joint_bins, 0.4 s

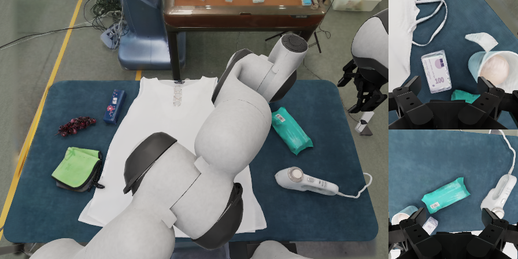R joints -6 -7 -16 -123 -3 114 24, 466 -444 306, -5 -1 -100, -100 -2 5, 85. L joints -53 52 17 -69 -13 124 -122, 586 -263 104, 9 -2 -100, 65 -75 7, 85. Camera 151 3 837, 39 0 -92, -2 -100 -1

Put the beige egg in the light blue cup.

128 128 128 128 128 128 128 255 127 126 128 117 125 134 121 255
